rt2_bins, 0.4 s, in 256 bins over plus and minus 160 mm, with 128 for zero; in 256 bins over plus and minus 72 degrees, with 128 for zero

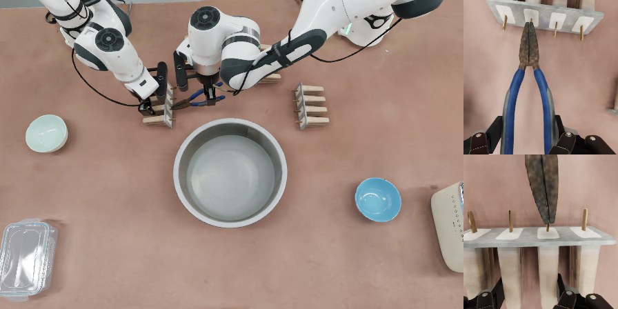R 291 -267 31, 1 5 -100, 100 0 1, 61. L 293 -61 96, 0 -8 -100, -99 -13 1, 65. Camera 830 29 1042, -32 -2 -95, 2 100 -3

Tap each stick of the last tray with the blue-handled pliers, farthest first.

0 128 128 128 128 128 128 195 128 128 129 128 128 128 100
